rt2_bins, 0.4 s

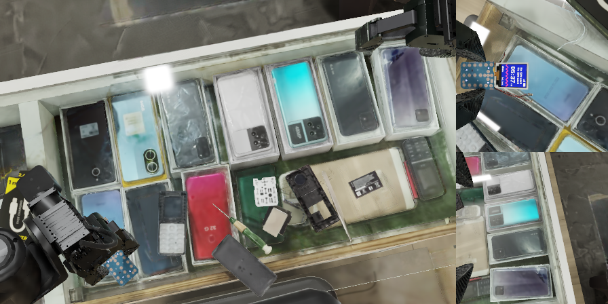R 454 -305 189, 10 22 -97, -17 -96 -24, 95. L 243 178 16, -16 -8 -98, 50 -87 -1, 38. Camera 156 3 1054, 22 -5 -97, -20 -98 0

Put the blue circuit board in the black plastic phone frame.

0 128 128 128 128 128 128 0 127 97 156 126 127 121 182
